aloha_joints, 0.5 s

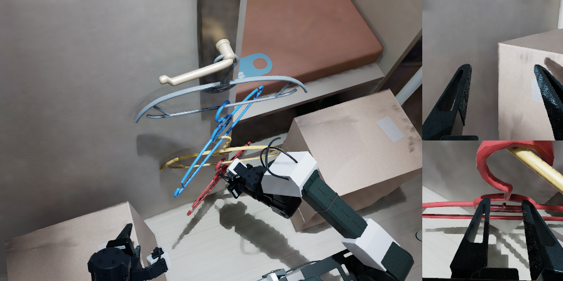R joints 29 159 -42 -86 -3 0, 422 -107 27, 77 38 -51, 46 -89 3, 28. L joints -26 88 -20 -27 1 74, 282 204 243, 67 -32 -67, -70 4 -72, 57. Camera 78 87 1119, 39 -16 -91, -38 -93 0
[-0.454, 1.537, -0.348, -0.476, 0.014, 1.297, 0.57, 0.512, 2.784, -0.740, -1.500, -0.048, -0.007, 0.28]

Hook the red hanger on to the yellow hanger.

[-0.454, 1.537, -0.348, -0.476, 0.014, 1.297, 0.57, 0.554, 2.643, -0.532, -1.466, -0.072, 0.022, 0.59]
